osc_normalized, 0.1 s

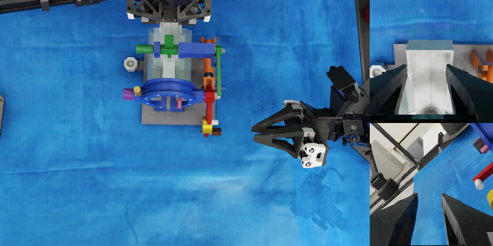R -45 -153 163, -3 100 1, 73 3 -68, 19. L 193 16 131, 20 2 -98, 0 -100 -2, 32. Camera -168 -2 809, 21 -2 -98, 1 -100 2

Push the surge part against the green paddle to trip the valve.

[0.000, 0.000, 0.000, 0.000, 0.000, 0.000, 0.35, -0.002, 0.003, 0.055, 0.000, 0.000, 0.000, -0.08]
